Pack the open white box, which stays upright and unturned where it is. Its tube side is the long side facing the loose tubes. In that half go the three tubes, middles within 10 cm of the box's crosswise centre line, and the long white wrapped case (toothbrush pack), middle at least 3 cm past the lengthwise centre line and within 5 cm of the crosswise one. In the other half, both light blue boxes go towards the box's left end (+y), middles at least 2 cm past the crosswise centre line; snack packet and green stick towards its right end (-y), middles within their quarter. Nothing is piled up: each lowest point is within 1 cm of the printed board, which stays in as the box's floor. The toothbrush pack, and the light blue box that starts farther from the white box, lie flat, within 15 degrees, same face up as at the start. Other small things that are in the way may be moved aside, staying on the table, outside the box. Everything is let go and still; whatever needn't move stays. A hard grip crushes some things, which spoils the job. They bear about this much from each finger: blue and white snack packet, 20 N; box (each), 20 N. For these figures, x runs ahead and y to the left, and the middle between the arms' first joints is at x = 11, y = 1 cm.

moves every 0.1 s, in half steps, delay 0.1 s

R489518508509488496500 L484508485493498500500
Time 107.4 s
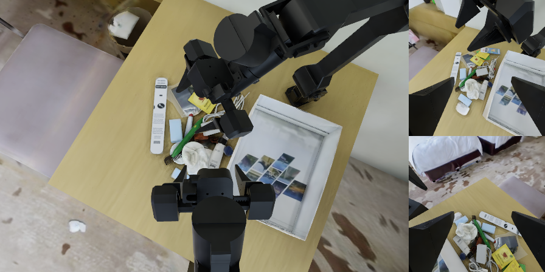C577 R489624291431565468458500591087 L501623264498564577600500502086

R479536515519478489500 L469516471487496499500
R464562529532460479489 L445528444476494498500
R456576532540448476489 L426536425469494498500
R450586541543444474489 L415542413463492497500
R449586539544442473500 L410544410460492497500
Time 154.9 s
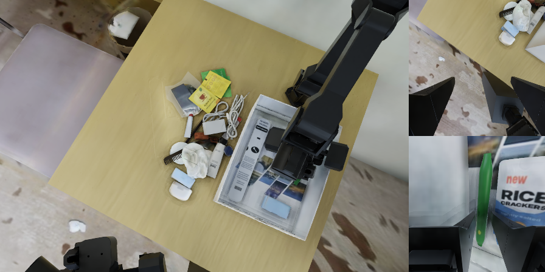C577 R567680277537591483416541536022 L458643221497597524599499517086

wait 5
R500476500
R498452501
R467422506501498504500
R438406517502496506500
R412404524501492512500
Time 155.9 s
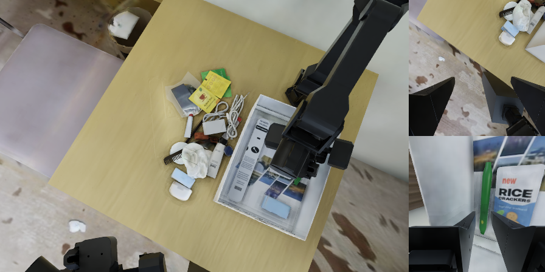C577 R563669277536592483415540536022 L458643221497597524599499517086

R401412530499492513500
R385434536492490526500
R376452540484490536500
R371484547496490532500
R369504551509490523500
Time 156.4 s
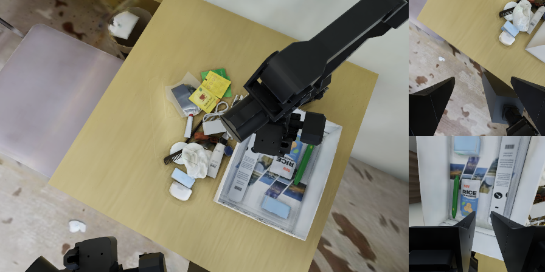C577 R536652286520596480407525526022 L458643221497597524599499517086

R373530550520490508500
R378544549522490496500
R384560544516490495500
R387568542510490503500
R392572541506490508500
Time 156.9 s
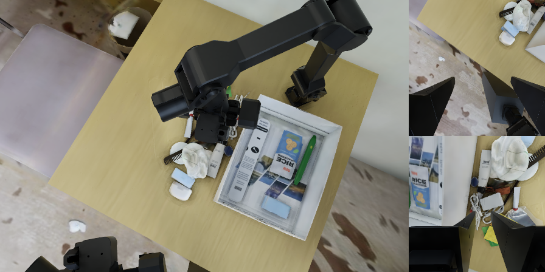C577 R505662298518598494404518521022 L458643221497597524599499517086

R392570539504490512500
R419554529503492510500
R442540522501494509500
R470518509501496504500
R490508503
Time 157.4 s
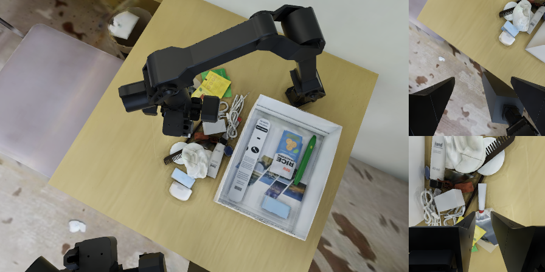C577 R485676305510599497402511515022 L458643221497597524599499517086

hold
hold
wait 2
R503518500
R504534499
R504552499502502499500
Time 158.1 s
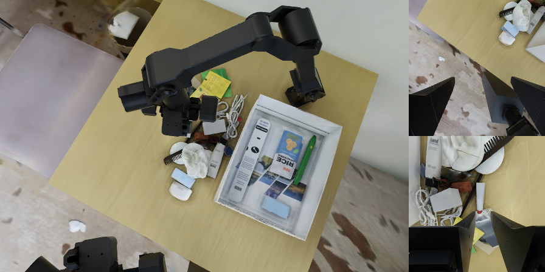C577 R485680305511599497402511514022 L458643221497597524599499517086

R504562499
R503554500
R503542500
R502532499
R502532499
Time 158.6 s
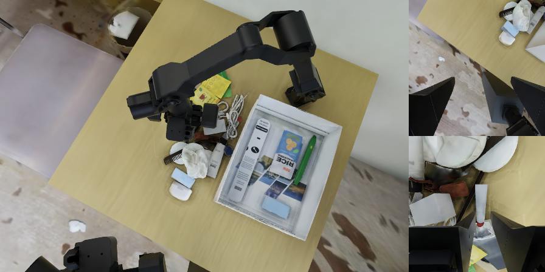C577 R487692305511599498402511515022 L458643221497597524599499517086

R500518500500500500493
R500506500500500500493
R500500500500500500489
R500500500500500500492
R500500500500500500495
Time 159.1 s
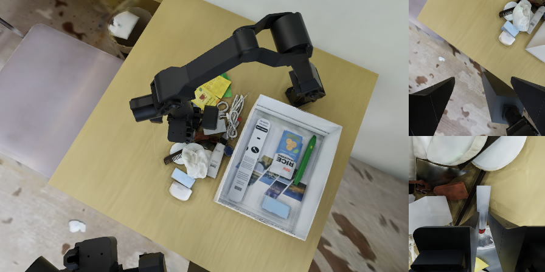C577 R486694305511599497402511515010 L458643221497597524599499517086

hold
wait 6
R498476497
R495452494
R517418485499504506490
R543398484500508510490
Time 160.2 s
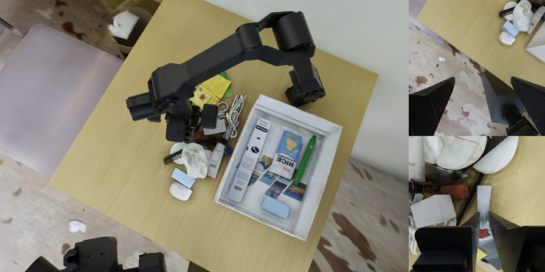C577 R486688304511599498402511515010 L458643221497597524599499517086

R569388482502510513490
R584390483502510513490
R593396482502510513490
R593398482503510515490
R606416480505512516490
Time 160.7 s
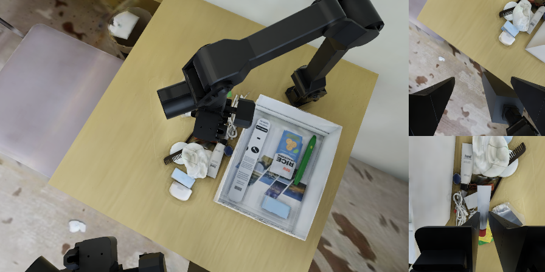C577 R505661299499600499403500523010 L458643221497597524599499517086

R620436478504514519490
R627488477504516519490
R626528480504516519490
R603578489506512515490
R579606497504512512490
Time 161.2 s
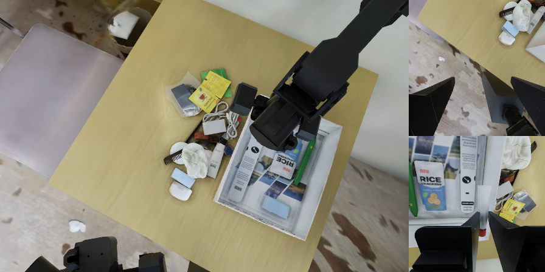C577 R537657294482598506408481535010 L458643221497597524599499517086

R556610502504508509490
R542598500502506506490
R520570500
R506550501
R499524498
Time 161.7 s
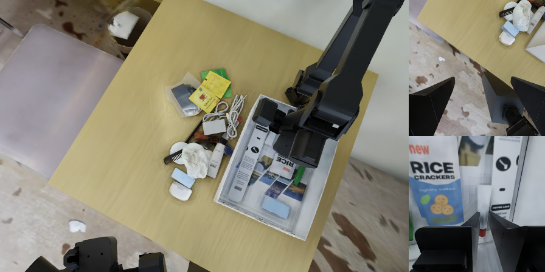C577 R545678295477597509411475539010 L458643221497597524599499517086

R500508500
R499500498498500501514
R499500498500498503509
R500500500500500500508
R500498500500500500495
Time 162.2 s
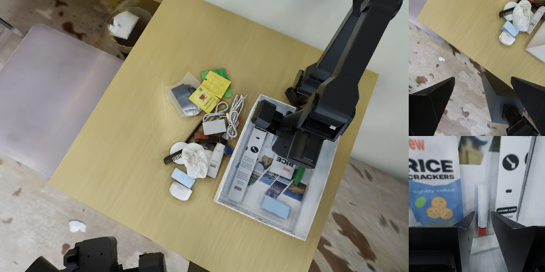C577 R545680295476597509411475538019 L458643221497597524599499517086

hold
hold
hold
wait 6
R500478500
R500454503500502500500
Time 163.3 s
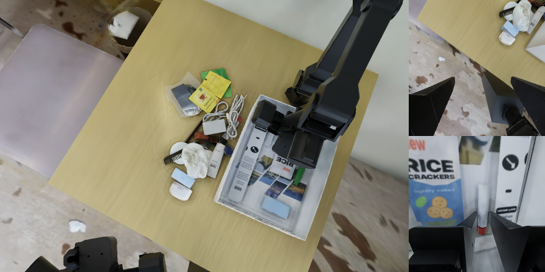C577 R545679294476597509411475538018 L458643221497597524599499517086

R494420509494536499500
R489400515490570497500
R483410525482592496528
R482430530476598495528
R479454532472600496515
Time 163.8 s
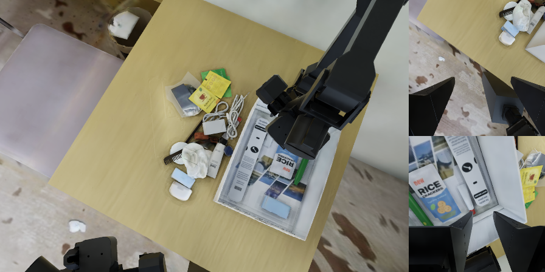C577 R542658299484598511446482582049 L458643221497597524599499517086

R477468534472598496500
R477482536470598492500
R478488538470598492500
R479496540472598488500
R478498538473596487500
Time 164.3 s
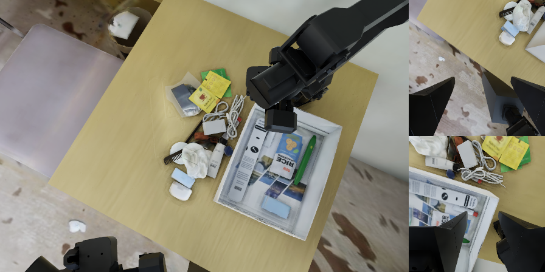C577 R537654307492600498521504598046 L458643221497597524599499517086

R477504539475596483500
R477508539478598479500
R477516539479600478500
R475524538479598478500
R475546540482600478500
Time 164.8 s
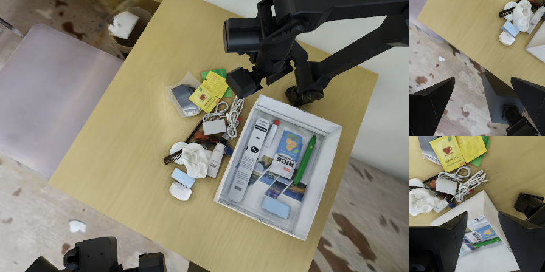C577 R531656317499598483588509546046 L458643221497597524599499517086

R475564540484600477500
R477592536486592488500
R476608532489582498500
R487594519494546502500
R495570506498516501500
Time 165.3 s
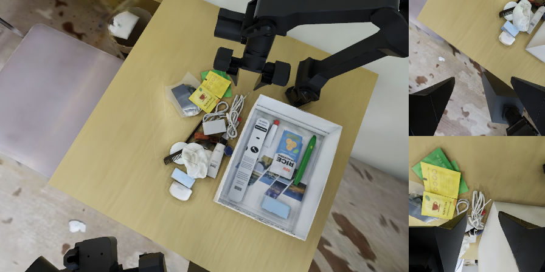C577 R525678326490596475594501466046 L458643221497597524599499517086

R500536500
R502512499
hold
hold
hold
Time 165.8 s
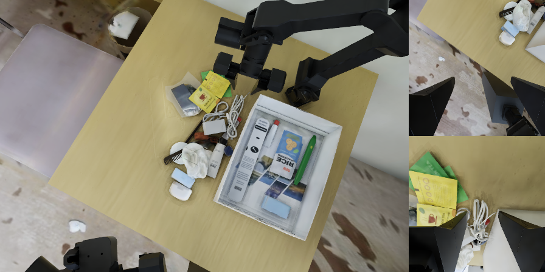C577 R525682326491596474595500468046 L458643221497597524599499517086

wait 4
R496516495
R493532490498502501500
R493546487
R493550487
R495542489
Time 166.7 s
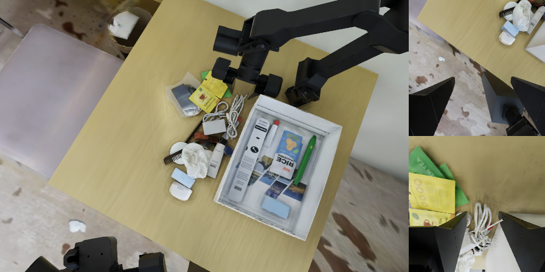C577 R524690324490596474594501467046 L458643221497597524599499517086

R497532490
R498516494499500498493
R500508497499500498493
R500502500500500500486
R500500500500500500486
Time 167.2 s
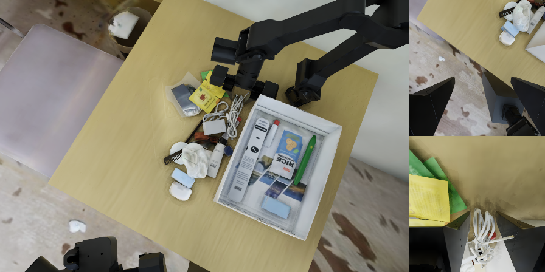C577 R523694323490596474594500466031 L458643221497597524599499517086

R503500500500500500487
R503500500500500500492
R502502499500500500493
R500500500500500500493
R503500500499500498493
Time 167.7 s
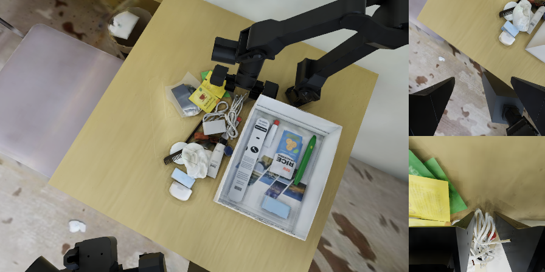C577 R523694323490596474594500466025 L458643221497597524599499517086

R500500500500500500493
hold
R500500500500500500504
hold
R500500500500500500490
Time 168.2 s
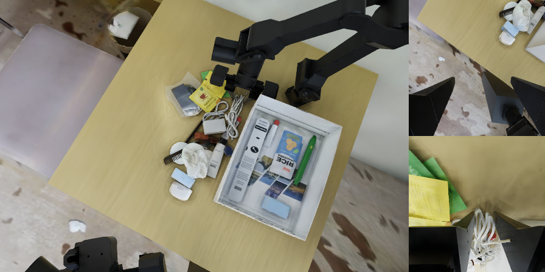C577 R524694323490596474594500466025 L458643221497597524599499517086

R508500521
R517502544502500499504
R524500564
R526496570
R525494583502490499500
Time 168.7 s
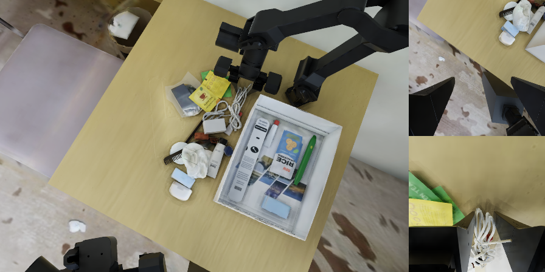C577 R528694333490596473594500466024 L458643221497597524599499517086

R523492590502478499500
R503494586503456500500
R487498584503438500500
R464498573503428500500
R455498560502428499500
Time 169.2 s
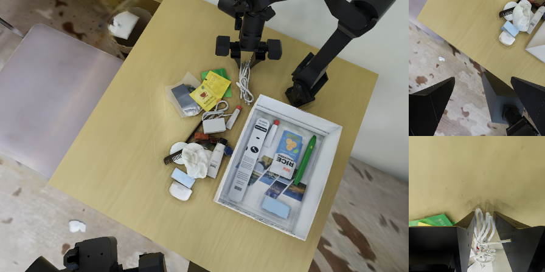C577 R528693352499596472600501499024 L458643221497597524599499517086

R443500551502428499500
R439500549502428499500
R433500544502426499500
R428500540502426499500
R435500532502436499500
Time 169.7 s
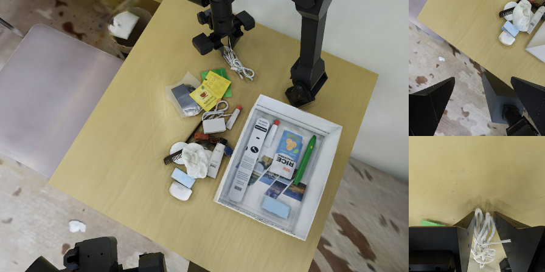C577 R511694365518596478577500563024 L458643221497597524599499517086

R444498528501448502500
R469498515501472502515
R490498507500492500515
R500500500500500500509
hold
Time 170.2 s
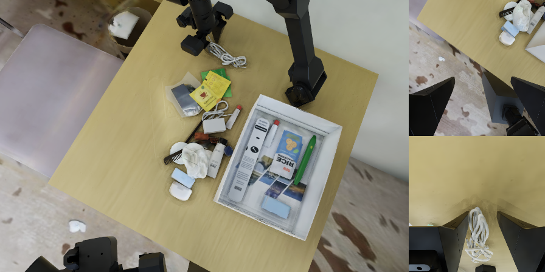C577 R505694368522596482561501580040 L458643221497597524599499517086

hold
hold
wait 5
R502476499
R500452497
R505452476502498503500
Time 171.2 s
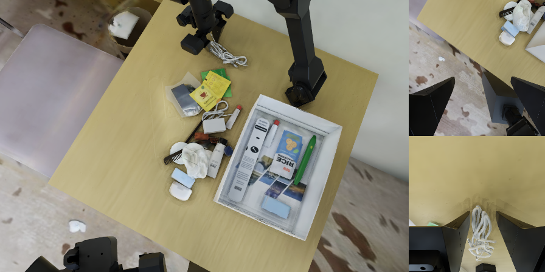C577 R505689368522596483561501579038 L458643221497597524599499517086

R511462457504494505500
R515474445504494505493
R513482446504494505493
R513486446504494505486
R513484446504494505486
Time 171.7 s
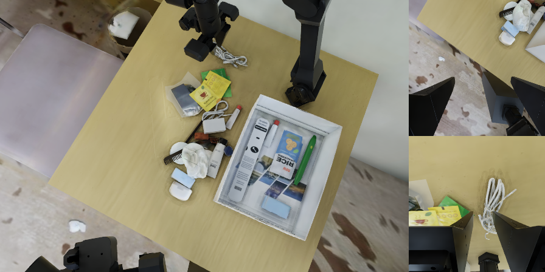C577 R508682357519597487556500583024 L458643221497597524599499517086

R515484445504494505486
R513484443504494505493
R514484438503492508491
R515484432503492508500
R524494404505490511500
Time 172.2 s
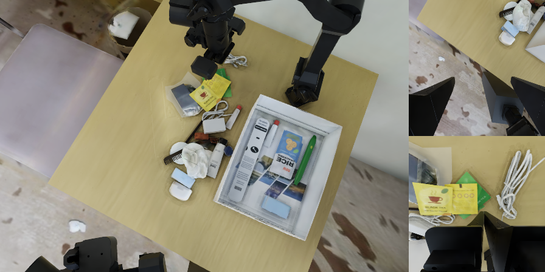C577 R511678342514599492551500586000 L458643221497597524599499517086

R530502377507486513500
R534506367505484514500
R533506372506486515500
R526506402504490512500
R518504430503492508500
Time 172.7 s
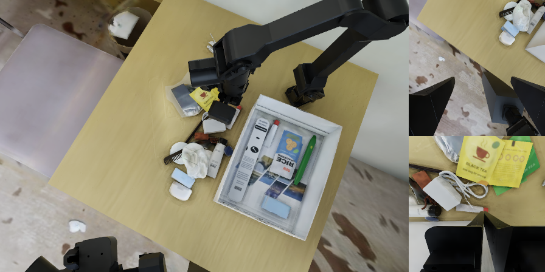C577 R518678312502600498541501591000 L458643221497597524599499517086

R508502467
R505502489
hold
hold
hold
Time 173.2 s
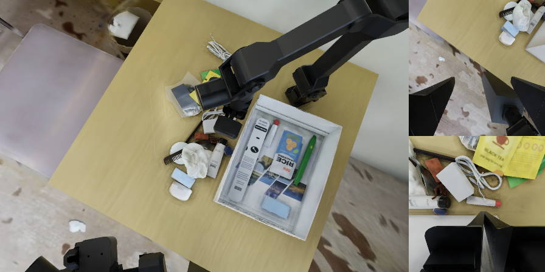C577 R519679308501600499539500592000 L458643221497597524599499517086

hold
R500524500
R500546500
R500556500
R499552498
R500546500
R500540500
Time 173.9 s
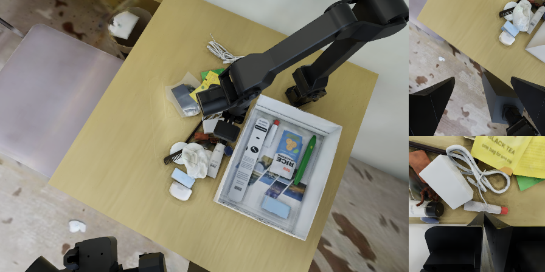C577 R519690308501600499539500592000 L458643221497597524599499517086

R500524500
R501512502
R506502518
R517502537501500502500
R521502554
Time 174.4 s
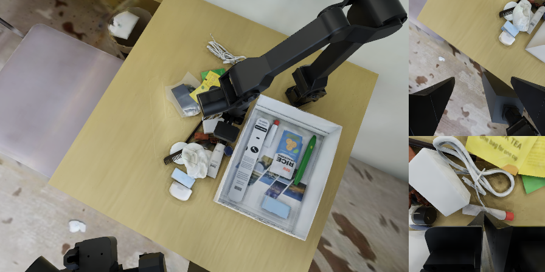C577 R520693310500600499539501592000 L458643221497597524599499517086

R525502561
R525502566
R524502567502500499500
R519502560
R516502553
